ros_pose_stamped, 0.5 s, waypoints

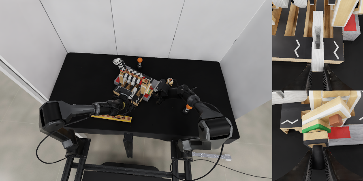R 287 -146 101, 33 55 -77, 85 -52 -1, 17. L 249 21 91, 57 -28 -77, -44 -90 0, 15. Camera -158 -24 922, 50 0 -87, 3 -100 2
right_pose: {position: {x: 0.2872, y: -0.1462, z: 0.1009}, orientation: {x: -0.820, y: -0.459, z: -0.296, w: 0.172}}
right_gripper: {position: 0.0170}
left_pose: {position: {x: 0.2490, y: 0.0211, z: 0.0906}, orientation: {x: 0.916, y: -0.214, z: 0.330, w: 0.077}}
left_gripper: {position: 0.0151}

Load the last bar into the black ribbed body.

right_pose: {position: {x: 0.2872, y: -0.1462, z: 0.1009}, orientation: {x: -0.820, y: -0.461, z: -0.294, w: 0.170}}
right_gripper: {position: 0.0000}
left_pose: {position: {x: 0.3088, y: -0.0140, z: 0.0883}, orientation: {x: 0.920, y: -0.212, z: 0.323, w: 0.067}}
left_gripper: {position: 0.0000}
